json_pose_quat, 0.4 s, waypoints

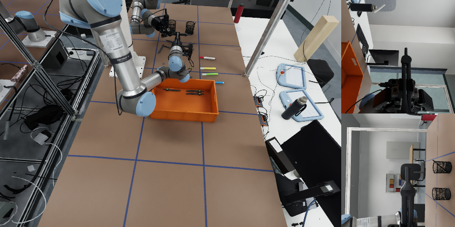R 397 -49 344, 1 100 -1, 0 -1 -100, 13. L 342 -35 342, 65 -76 0, 0 0 100, 16. Camera 394 -1140 1009, -1 56 -83, 100 6 3
{"right": {"position": [0.397, -0.049, 0.344], "rotation": [0.705, -0.710, 0.005, -0.006], "gripper": 0.013}, "left": {"position": [0.342, -0.035, 0.342], "rotation": [0.664, 0.663, 0.246, 0.243], "gripper": 0.016}}

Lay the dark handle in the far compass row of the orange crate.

{"right": {"position": [0.414, -0.130, 0.332], "rotation": [0.588, -0.809, 0.004, -0.004], "gripper": 0.000}, "left": {"position": [0.367, 0.084, 0.315], "rotation": [0.541, 0.781, 0.271, 0.151], "gripper": 0.030}}
